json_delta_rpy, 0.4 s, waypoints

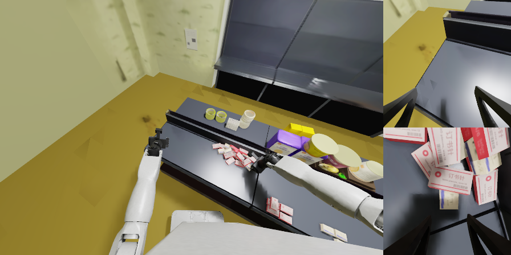R 445 -387 72, 14 10 -99, 64 -77 1, 54. L 605 295 177, 79 7 -61, -2 -99 -14, 89. Base. Camera 158 60 955, 58 1 -82, 2 -100 0

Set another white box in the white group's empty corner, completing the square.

{"right": {"position": {"x": -7.3, "y": 4.3, "z": -17.0}, "rotation": {"roll": 0.3, "pitch": 1.1, "yaw": 0.5}}}
